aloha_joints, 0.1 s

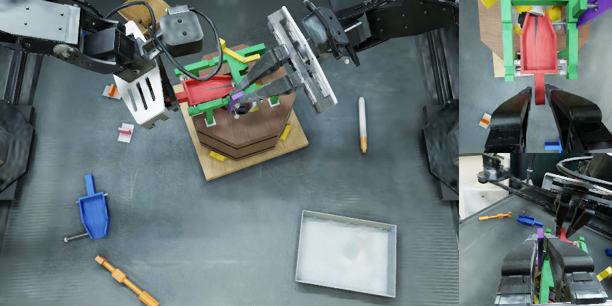R joints -25 -4 42 109 52 -144, 16 -23 218, -43 88 -19, 85 47 22, 6. L joints 4 -7 26 7 46 -22, 41 89 157, 11 -41 -91, -94 -35 4, 17. Camera -247 -8 722, 33 1 -94, 0 -100 0
[0.061, -0.128, 0.462, 0.125, 0.806, -0.381, 0.27, -0.428, -0.063, 0.727, 1.896, 0.905, -2.508, 0.09]

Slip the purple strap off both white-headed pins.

[0.058, -0.128, 0.453, 0.122, 0.804, -0.377, 0.26, -0.419, -0.077, 0.736, 1.912, 0.893, -2.534, 0.00]
